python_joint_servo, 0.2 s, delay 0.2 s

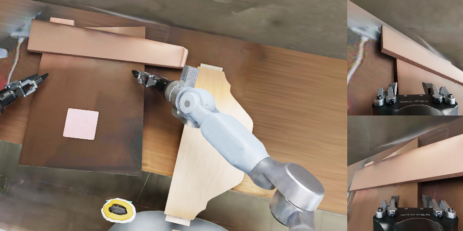R joints -15 89 -45 51 100 -16 10, 573 244 27, 40 69 -60, 20 -71 -68, 49. L joints 55 -37 -16 -44 -71 20 48, 496 552 36, 78 -38 -50, -1 -80 59, 55. Camera 117 36 1302, 26 6 -96, 21 -98 0
right.servo_j([-0.269, 1.550, -0.777, 0.885, 1.741, -0.280, 0.182])
right.gripper.move(0.049)
left.servo_j([0.954, -0.643, -0.281, -0.763, -1.232, 0.343, 0.833])
left.gripper.move(0.055)

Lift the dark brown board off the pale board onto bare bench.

right.servo_j([-0.264, 1.469, -0.768, 1.082, 1.761, -0.286, 0.337])
right.gripper.move(0.065)
left.servo_j([1.122, -0.556, -0.365, -0.926, -1.314, 0.350, 0.735])
left.gripper.move(0.071)
